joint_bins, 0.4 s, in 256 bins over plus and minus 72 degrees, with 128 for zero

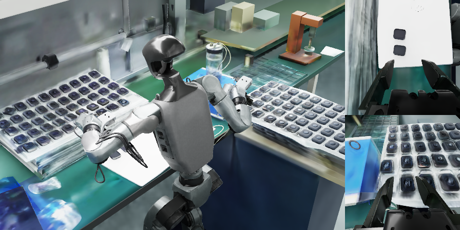R joints 28 -13 -62 -38 90 42 -68, 16 -441 124, 3 -79 -61, -100 -2 -2, 47. L joints -19 78 -9 -28 -22 34 -70, 206 157 104, 3 -54 -84, -100 -7 1, 59. Camera -911 885 1084, 61 -58 -54, -69 -72 0

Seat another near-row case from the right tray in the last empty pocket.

127 129 129 129 126 128 130 145 128 128 128 128 128 128 128 187
